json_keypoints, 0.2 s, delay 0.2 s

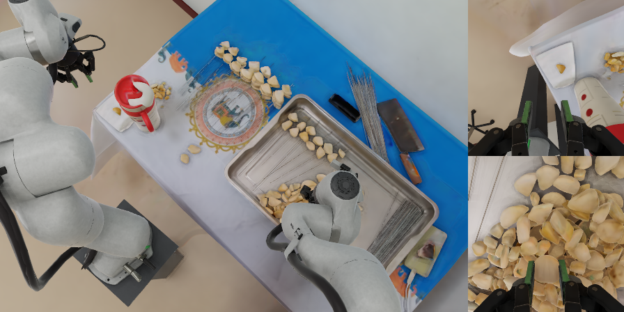R 445 -91 72, 2 2 -100, 12 -99 -2, 33. L 268 690 197, -8 -16 -98, 89 -46 0, 41. Camera 133 -17 1363, 20 17 -97, 64 -77 0
{"right": {"points": [443.2, -93.3, 191.9, 442.1, -64.8, 72.3, 448.4, -117.6, 71.5]}, "left": {"points": [278.4, 708.9, 314.7, 295.4, 676.1, 196.5, 241.6, 704.2, 196.6]}}

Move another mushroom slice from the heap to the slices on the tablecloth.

{"right": {"points": [437.3, -96.6, 208.1, 434.3, -69.8, 88.2, 441.6, -122.2, 88.0]}, "left": {"points": [278.4, 708.9, 314.7, 295.4, 676.1, 196.6, 241.5, 704.3, 196.6]}}
